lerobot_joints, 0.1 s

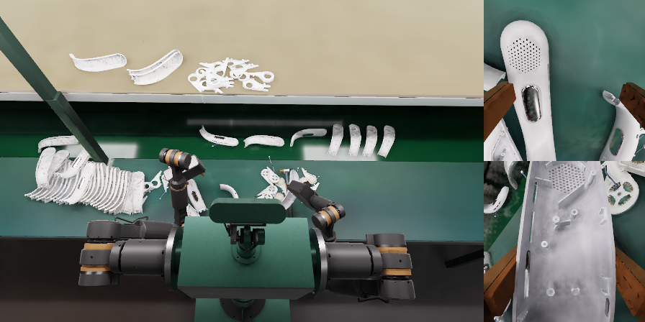R joints 101 -112 50 136 -16 -113 -118, 333 -196 113, 59 37 -72, -33 -70 -63, 49. L joints -105 -124 122 -126 25 139 -43, 391 218 94, 19 -21 -96, 41 -87 27, 69. Camera -169 13 1187, 51 0 -86, 1 -100 1
{"right_j1.pos": 101.1, "right_j2.pos": -111.5, "right_j3.pos": 49.7, "right_j4.pos": 135.7, "right_j5.pos": -16.2, "right_j6.pos": -112.9, "right_j7.pos": -118.3, "right_grip.pos": 68, "left_j1.pos": -105.4, "left_j2.pos": -124.1, "left_j3.pos": 121.9, "left_j4.pos": -126.1, "left_j5.pos": 25.3, "left_j6.pos": 139.0, "left_j7.pos": -43.1, "left_grip.pos": 95}

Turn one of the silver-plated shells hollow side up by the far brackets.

{"right_j1.pos": 108.5, "right_j2.pos": -107.5, "right_j3.pos": 50.5, "right_j4.pos": 136.0, "right_j5.pos": -17.4, "right_j6.pos": -127.1, "right_j7.pos": -123.7, "right_grip.pos": 61, "left_j1.pos": -100.6, "left_j2.pos": -120.5, "left_j3.pos": 135.1, "left_j4.pos": -122.3, "left_j5.pos": 36.3, "left_j6.pos": 141.5, "left_j7.pos": -47.5, "left_grip.pos": 96}
